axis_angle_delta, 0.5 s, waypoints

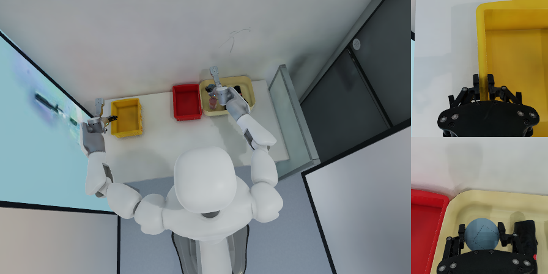R 751 -99 130, 73 15 -67, 20 -98 -1, 49. L 625 548 87, 63 5 -78, 7 -100 0, 12. Camera -38 6 1242, 37 -3 -93, -10 -99 -1

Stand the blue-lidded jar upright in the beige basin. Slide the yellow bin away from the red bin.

right position: -0.1 -0.2 -2.9; rotation: -0.82 0.17 0.55 0.3; gripper: 0.8
left position: -0.4 1.6 -0.3; rotation: -0.20 -0.95 0.22 0.6; gripper: 0.0
